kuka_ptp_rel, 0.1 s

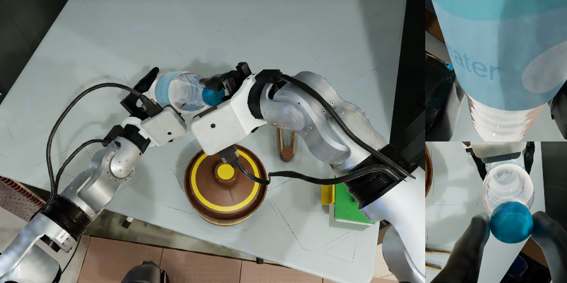R joints -92 -49 76 16 10 -9 47, 383 -4 221, 43 61 -67, 45 50 74, 32. L joints -37 27 -36 23 2 5 5, 449 87 120, 93 -33 -12, -31 -60 -74, 62. Camera 88 -32 681, 43 5 -90, 11 -99 0

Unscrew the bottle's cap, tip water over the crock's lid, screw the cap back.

R: PTP_REL {A1 -0.11, A2 -0.60, A3 -0.12, A4 -0.59, A5 0.21, A6 0.08, A7 0.36}
R: GRIP(0.2)
L: PTP_REL {A1 0.00, A2 0.00, A3 0.00, A4 0.00, A5 0.00, A6 0.00, A7 0.07}
L: GRIP(20.9)
